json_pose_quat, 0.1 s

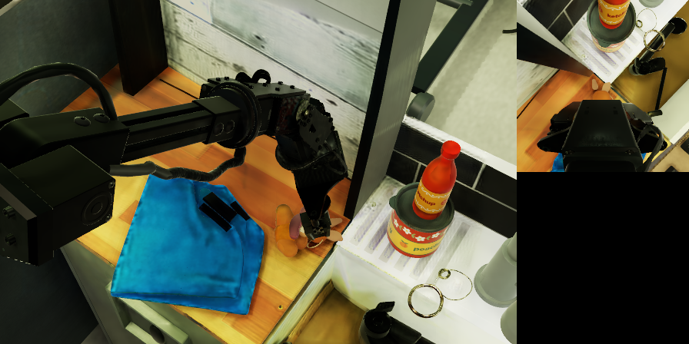R 363 -79 67, 15 -19 -97, -78 -63 0, 47. Camera 21 -220 620, 50 31 -81, 52 -85 0
{"arm": {"position": [0.363, -0.079, 0.067], "rotation": [0.055, 0.895, -0.428, 0.111], "gripper": 0.047}}

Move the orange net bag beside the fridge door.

{"arm": {"position": [0.365, -0.080, 0.062], "rotation": [0.051, 0.890, -0.440, 0.104], "gripper": 0.048}}
